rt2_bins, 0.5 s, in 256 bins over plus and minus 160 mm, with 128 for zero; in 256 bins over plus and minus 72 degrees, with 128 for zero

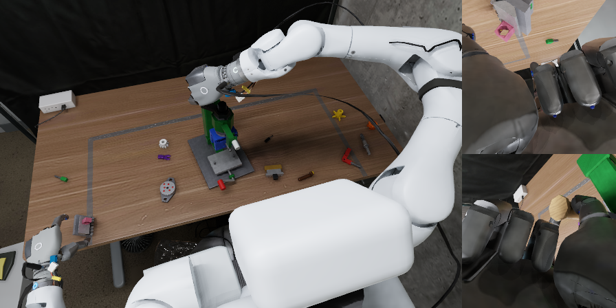R 528 34 381, 82 -3 -57, -4 -100 0, 16, tips -59 -151 230, -57 -176 231, -30 -144 134, -9 -147 131, 10 -154 122. L 322 517 102, 42 -8 -90, 78 54 32, 84, tips -73 121 224, -74 221 225, -30 153 127, -9 155 124, 10 161 115. Camera -82 119 993, 52 -14 -84, -27 -96 0

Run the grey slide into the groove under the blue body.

0 128 128 128 128 128 128 242 128 128 128 128 128 128 128 128 128 128 128 128 128 128 128 140 120 122 166 159 102 12 127 126 128 127 130 127 128 128 128 128 128 128 128 128 128
